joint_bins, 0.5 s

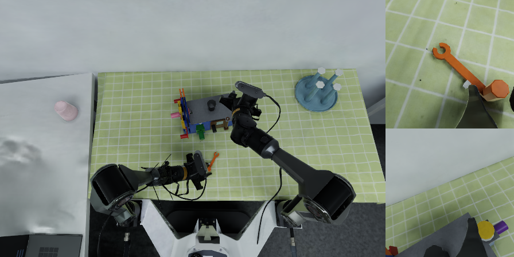R joints 44 89 -67 -54 46 96, 380 -122 235, 78 -7 -62, -29 -92 -25, 41. L joints -53 98 -23 29 -28 -14, 159 -2 25, 19 -68 -71, -96 -29 2, 36. Camera -4 -1 999, 33 5 -94, 0 -100 -6

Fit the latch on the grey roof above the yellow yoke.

128 128 128 128 128 128 103 128 128 128 128 128 128 92
